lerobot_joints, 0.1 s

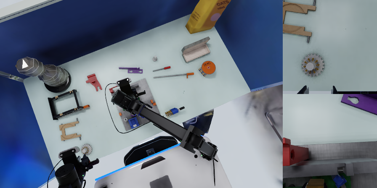R joints 39 128 106 -45 19 39, 448 -22 67, 50 -3 -87, -8 -100 -1, 16. L joints -9 56 61 -65 -4 -9, 230 271 193, 46 -2 -89, -2 -100 1, 26. Camera 284 -35 968, 14 -6 -99, -37 -93 0
{"right_j1.pos": 39.1, "right_j2.pos": 127.7, "right_j3.pos": 106.0, "right_j4.pos": -44.8, "right_j5.pos": 19.2, "right_j6.pos": 39.1, "right_grip.pos": 18, "left_j1.pos": -9.3, "left_j2.pos": 56.3, "left_j3.pos": 60.7, "left_j4.pos": -65.5, "left_j5.pos": -4.0, "left_j6.pos": -9.0, "left_grip.pos": 29}

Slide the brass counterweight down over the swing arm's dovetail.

{"right_j1.pos": 39.1, "right_j2.pos": 128.2, "right_j3.pos": 105.9, "right_j4.pos": -44.9, "right_j5.pos": 18.5, "right_j6.pos": 38.9, "right_grip.pos": 0, "left_j1.pos": -9.3, "left_j2.pos": 56.3, "left_j3.pos": 60.7, "left_j4.pos": -65.5, "left_j5.pos": -4.0, "left_j6.pos": -9.0, "left_grip.pos": 29}
